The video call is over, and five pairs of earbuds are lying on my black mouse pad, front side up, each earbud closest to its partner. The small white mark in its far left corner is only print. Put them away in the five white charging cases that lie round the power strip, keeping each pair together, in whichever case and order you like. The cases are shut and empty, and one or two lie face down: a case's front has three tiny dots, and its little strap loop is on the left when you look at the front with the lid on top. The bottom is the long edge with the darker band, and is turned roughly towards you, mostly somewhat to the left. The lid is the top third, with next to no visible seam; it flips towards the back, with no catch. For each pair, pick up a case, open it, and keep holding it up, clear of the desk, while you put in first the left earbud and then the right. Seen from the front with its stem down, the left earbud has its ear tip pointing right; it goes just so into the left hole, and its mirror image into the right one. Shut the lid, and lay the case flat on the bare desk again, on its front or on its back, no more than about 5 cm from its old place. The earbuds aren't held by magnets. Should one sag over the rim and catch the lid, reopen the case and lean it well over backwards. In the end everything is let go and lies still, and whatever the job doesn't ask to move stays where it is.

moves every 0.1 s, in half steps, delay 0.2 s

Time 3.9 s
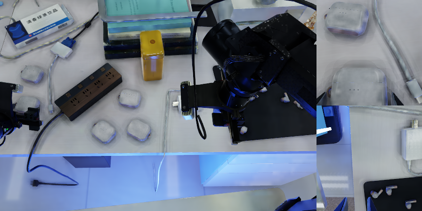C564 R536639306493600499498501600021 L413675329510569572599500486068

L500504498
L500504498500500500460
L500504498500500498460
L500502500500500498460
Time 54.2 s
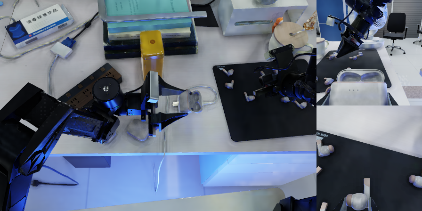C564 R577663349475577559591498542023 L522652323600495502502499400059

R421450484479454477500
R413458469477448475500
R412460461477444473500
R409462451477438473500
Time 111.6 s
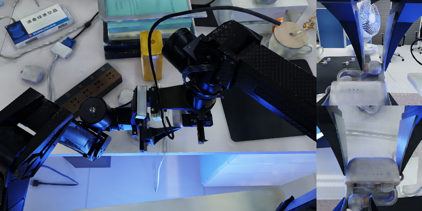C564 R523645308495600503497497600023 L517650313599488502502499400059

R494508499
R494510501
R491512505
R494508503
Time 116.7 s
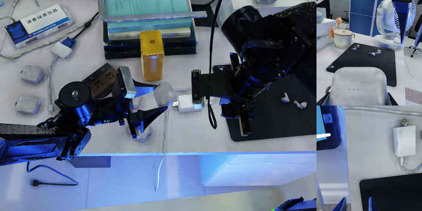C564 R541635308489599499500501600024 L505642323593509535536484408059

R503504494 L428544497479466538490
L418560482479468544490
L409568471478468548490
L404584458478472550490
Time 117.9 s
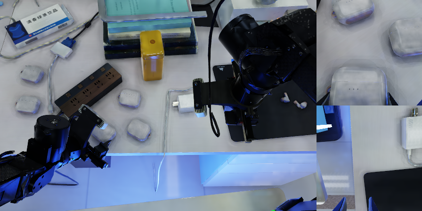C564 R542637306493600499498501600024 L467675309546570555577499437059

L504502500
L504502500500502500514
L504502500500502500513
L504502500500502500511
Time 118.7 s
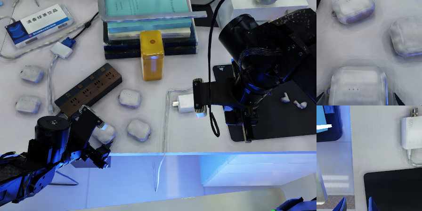C564 R542637306493600499498501600024 L467675310546569556577500436071

hold
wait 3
L500478502500498500500
L500458504498496500500
L506436521494478503500
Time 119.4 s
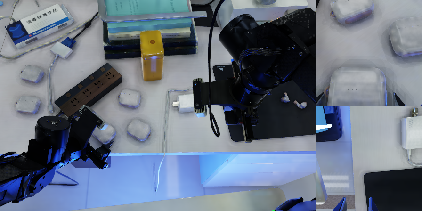C564 R542637306493600499498501600024 L468674310546569555577500436071

L510430531489462507500
L524446547489446505500
L535470557492438503500
L542502553498440502500
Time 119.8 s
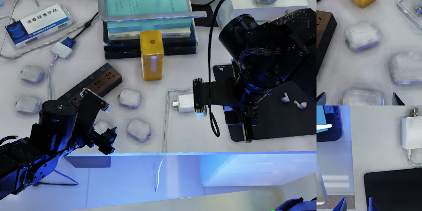C564 R542637306493600499498501600024 L473660317536570562587500450071

L542518552504446499500
L526528537506462499500
L513524528508476497500
L502512514506486499500
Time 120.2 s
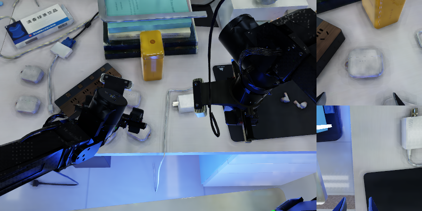C564 R542637306493600499498501600024 L482663326516571569597501477071

L497500508504492499500
L495494505
L496494503
L496496503
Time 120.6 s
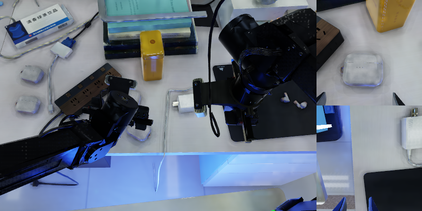C564 R542637306493600499498501600024 L483666327513570570598500481071

L494496503
L496496501
L498496502
hold
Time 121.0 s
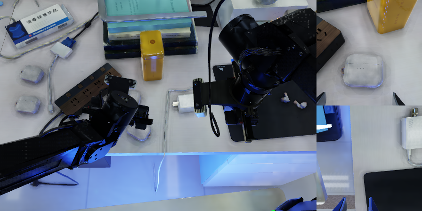C564 R542637306493600499498501600024 L482665328512569571598501482071

hold
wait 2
L503512510500504502500
L509524521500506502500
L512540530500508500500
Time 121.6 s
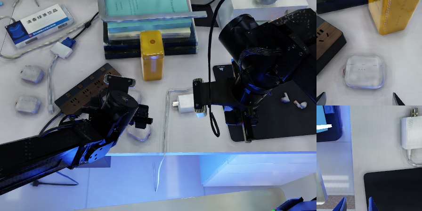C564 R542637306493600499498501600024 L482665328512569571598501483071

L514544532500508498500
L513536526500506498500
L512528518
L509516509
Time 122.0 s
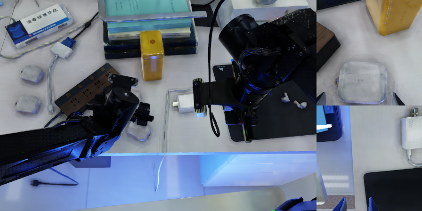C564 R542637306493600499498501600024 L483673334513570571598501481071

L506508503
L504502500
L504502500
L504504500
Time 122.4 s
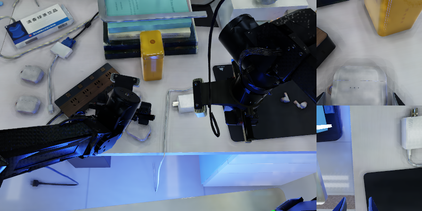C564 R542637306493600499498501600024 L484674335514569571598501480071

L504504500500504500460
L504504500500502500460
L502502500500500500460
L500502498500500500460
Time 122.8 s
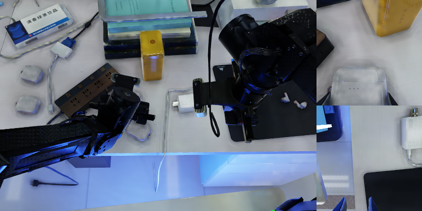C564 R542637306493600499498501600024 L485674335515569571598500479059

L500502498498500500460
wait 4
L508474503500502498490
L517446506500504496490
L553418513507518479490
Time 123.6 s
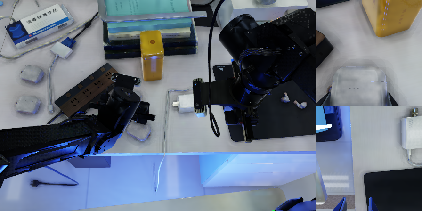C564 R542637306493600499498501600024 L485674335515570570598500479059

L587404517513532463490
L612416510520546452490
L620424505527554447490
L614434490530556449490
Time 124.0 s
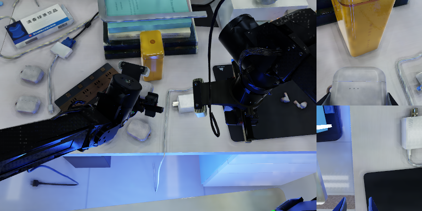C564 R542637306493600499498501600024 L498661337539562568591483462059

L602444476532556454490
L583446466535554458490
L572446456537554460490
L557452445541554465490
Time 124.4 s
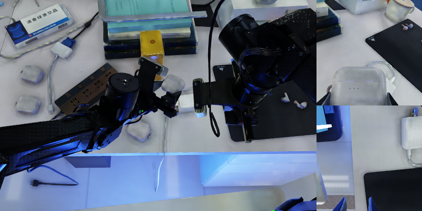C564 R542637306493600499498501600024 L517653333576535555565468431059

L546456435542552467490
R488502503 L535466426544550469490
R473502507 L528472421546550471490
R460504511 L522484422543546475490
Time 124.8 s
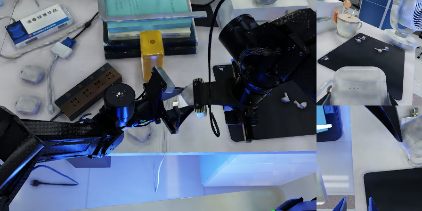C564 R541637306493600499498501600024 L526649322595508531532475409059

R456506515 L517490428541540477490
R462504511 L520498450530526484490
R471504508 L524500473522516489490
R485502504 L515496490513508492490
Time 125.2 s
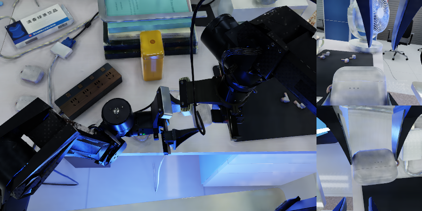C564 R534638307493600498498502600024 L530650309600492506505492400059

R494500503 L504494497509502495490
R498498504 L500490498506500497490
L500490498
L500490498
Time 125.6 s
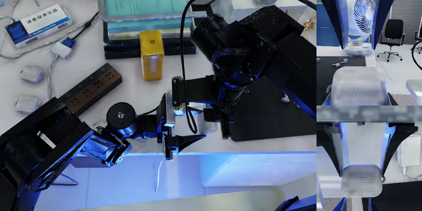C564 R532638308493600499498501600024 L532651308599490502502496400059

L500490498
L500490498
L500492500
L500494500
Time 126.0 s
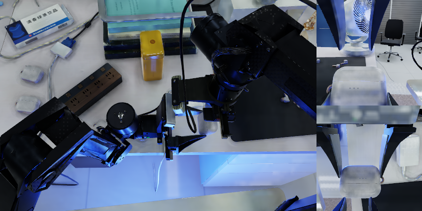C564 R532638308493600499498501600024 L532651308599489502502497400059

L500496500
hold
hold
hold
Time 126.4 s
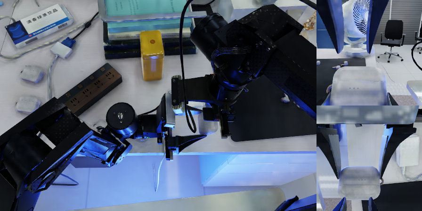C564 R532638308493600499498501600024 L532650308599489502502498400059

hold
R500520498498498498500
R500538498494496497500
R506538499
R510526501
R514512502
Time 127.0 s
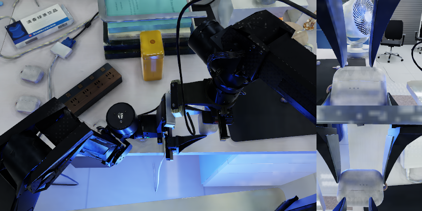C564 R533643308495600496498504600024 L532650308599489502502498400059

R520504500
R526504501 L500496502
R528504501 L498496502
R528508499 L498494502
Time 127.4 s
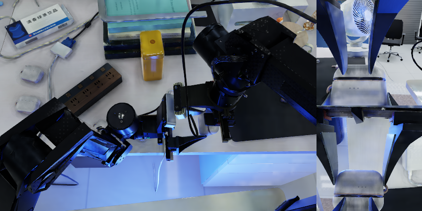C564 R534644308492600496497504600024 L532651308599490502501497400059

R529510497 L500492500
R524514499 L500492500
R516516498 L500494500
R512514499
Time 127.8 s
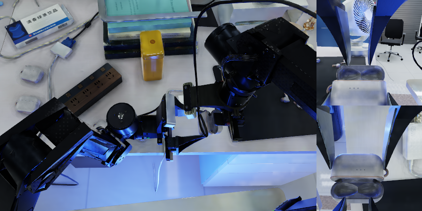C564 R540646308495600496498504600023 L532650308599488502502499400059

R516514500 L500508500
R510496501 L500506500
R502476502
R515472522506512499512
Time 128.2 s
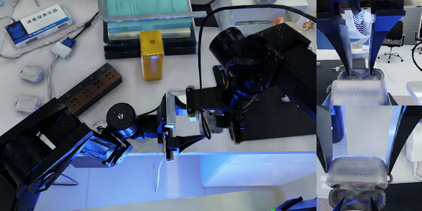C564 R540647308491600495497504600023 L533650308599488502501499400059

R527478540507526507512 L500504500
R542498572512548514507 L500504500
R541510596519562523500 L500504500
R549522609523568525500 L500504500
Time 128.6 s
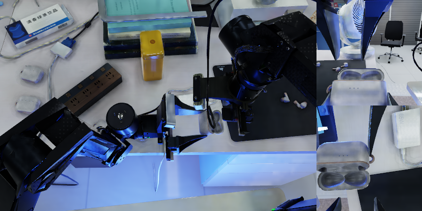C564 R545643315490599502513499599035 L532649308599488502502499400059

R555526612525570527500
R565528609525570527500
R572528606527568527500
R583526599529566528500
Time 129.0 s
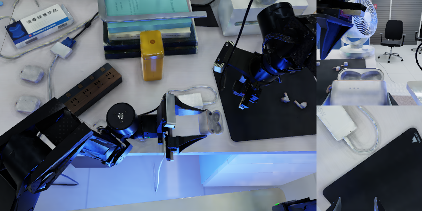C564 R557649335482596523556491582035 L532650308599489502502498400059

R590526592531564528500
R597524580531562526500
R602526573531560526500
R602528559533554524500
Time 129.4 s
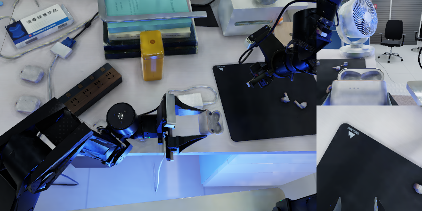C564 R575656350484588545587491549035 L532650308599489502502498400059

R599530546534550522500
R579530532528538518500
R558530523525528513500
R530526516517514508500
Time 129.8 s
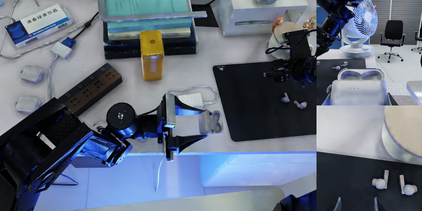C564 R594664357492577563599498516035 L532650308599489502502498400059

R515520510512506503500
R505506509508502501500
R501498506506500501500
R501494506506500501500
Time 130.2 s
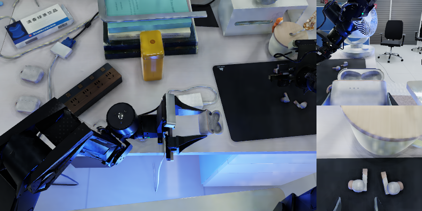C564 R598670358494574567600500508035 L532650308599489502502498400059

R501494504
R500494504
R500494504
R500496504
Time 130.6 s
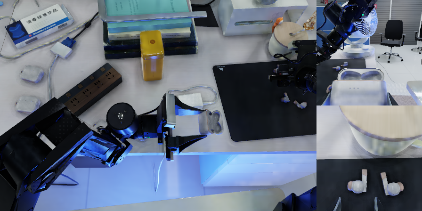C564 R598670358494573568600501508035 L532650308599489502502498400059

R500496502
hold
hold
hold
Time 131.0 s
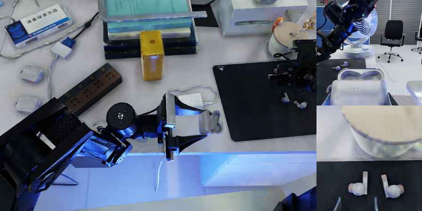C564 R598669359494572569600501509035 L532650308599489502502498400059

hold
R497514510500502500500
R494530519500506500500
R496540520
R500538516
R505522511
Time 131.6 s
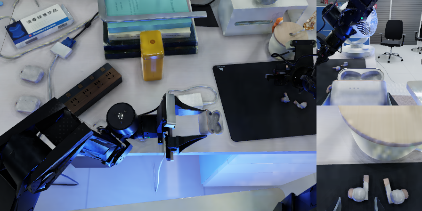C564 R597673361494572569600501507035 L532650308599489502502498400059

R503510504
hold
hold
R502504500
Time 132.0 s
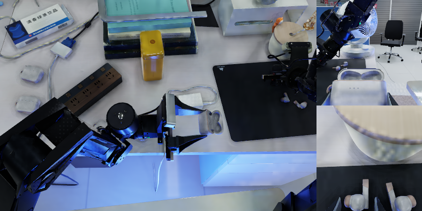C564 R597676362495572569600501506035 L532650308599489502502498400059

R500502500500500498483
R500502500500500500483
R500502500500500500490
R500502498500500500494
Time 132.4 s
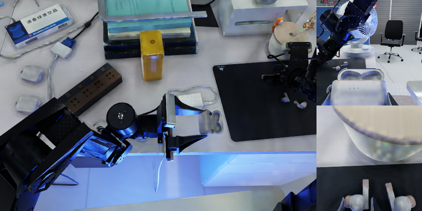C564 R597676362495572569600501506024 L532650308599489502502498400059

R500502498498500500494
R500502498498500500494
R500502498498500500504
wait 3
R494476503498496500500
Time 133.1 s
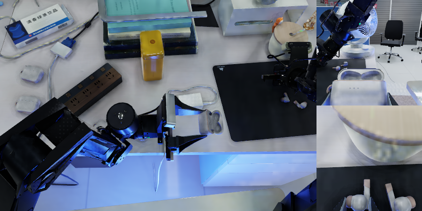C564 R597676362495572569600501506023 L532650308599489502502498400059

R487450506496494498500
R459428505491482493500
R435420502488470486500
R410432481480458483500
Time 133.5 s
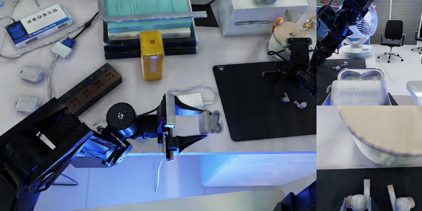C564 R594669363494575566599499510023 L532650308599489502502498400059

R399444465474452481500
R394450447473446476500
R391452434473442475500
R397454419473438475500
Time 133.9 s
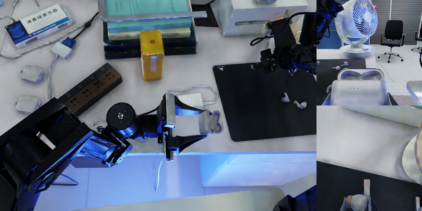C564 R575657359485585551591492540023 L532650308599489502502498400059

R402456409473434475500
R412458395473430473500
R419458387473428473500
R432460379473426473500
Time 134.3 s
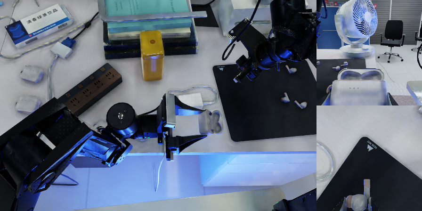C564 R555648343482594528564489576023 L532650308599489502502498400059

R443462376473424473500
R460472384475430475500
R472480396478436479500
R485496428486456484500
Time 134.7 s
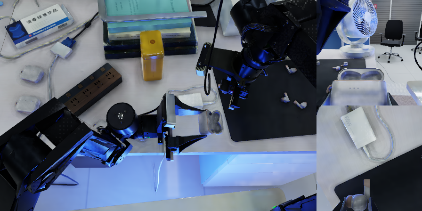C564 R542641321490599505520497598023 L532650308599489502502498400059

R490506452491472491500
R497508477497488496500
R501502490
R502498496
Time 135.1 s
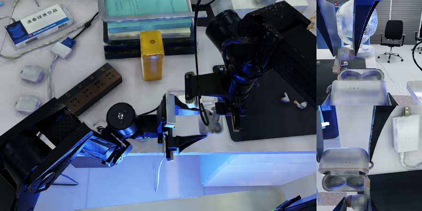C564 R540642311498600496499504600023 L532650308599489502502498400059

R502498496
hold
hold
hold
hold
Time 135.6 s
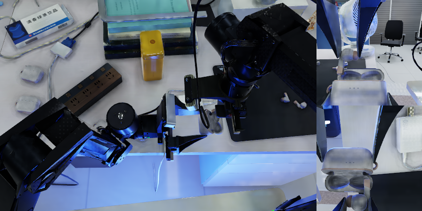C564 R540642311498600496499504600023 L532650308599489502502498400059

hold
R498506498
R497512496504500499500
R492514499
R490510503
R491508505
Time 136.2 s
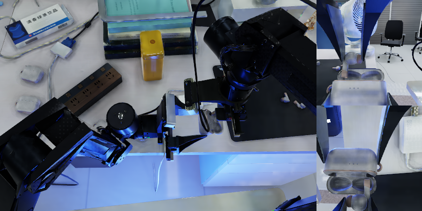C564 R540643310499600497497503600023 L532650308599489502502498400059

R492508503
R495508507
R498510514
R499512512
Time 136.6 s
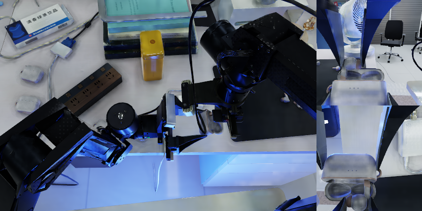C564 R539644310498600498498502600023 L532650308599489502502498400059

R495510507
R492510503
R492510503
R492510499
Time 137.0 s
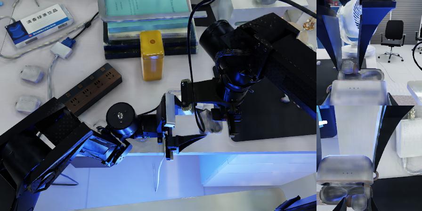C564 R538646311498600498498502600023 L532650308599489502502498400059

R490510497
R492508497
R496504501
hold
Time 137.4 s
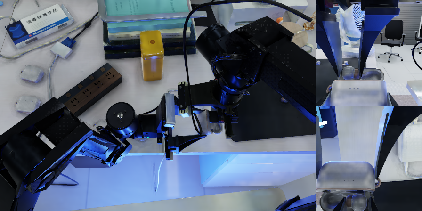C564 R537647311498600498498502600023 L532650308599489502502498400059

hold
R498500502500502500514
R498502502500502500505
hold
